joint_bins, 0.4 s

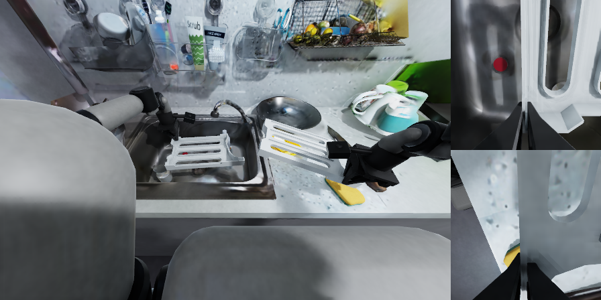R joints -115 87 -117 -124 28 32 -53, 296 -273 79, 5 15 -99, 96 -28 0, 4. L joints -48 53 -43 -92 -12 25 -80, 557 279 10, 1 -11 -99, -100 -7 0, 4. Torso joints 619. Base. Camera 65 60 441, 70 1 -72, 0 -100 -1

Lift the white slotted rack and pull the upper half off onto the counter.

121 158 121 139 127 129 124 0 132 125 127 132 125 126 133 0 128 128 128 128
